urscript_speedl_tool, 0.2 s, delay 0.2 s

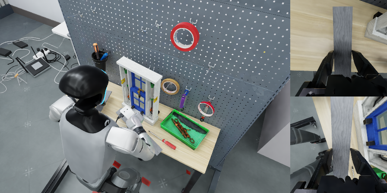R -74 935 577, -24 88 41, 71 -13 69, 45. L -271 955 731, 30 86 40, 92 -16 -36, 44. Camera 1014, 0 77 64, 100 0 0

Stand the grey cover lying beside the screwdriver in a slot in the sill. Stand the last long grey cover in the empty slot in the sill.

speedl(in_tool([0.051, 0.083, -0.100, -0.50, 0.51, 0.03]), a=5) # right
rq_move(255) # right
speedl(in_tool([0.088, 0.066, -0.084, -0.12, 0.68, -0.01]), a=5) # left
rq_move(255) # left
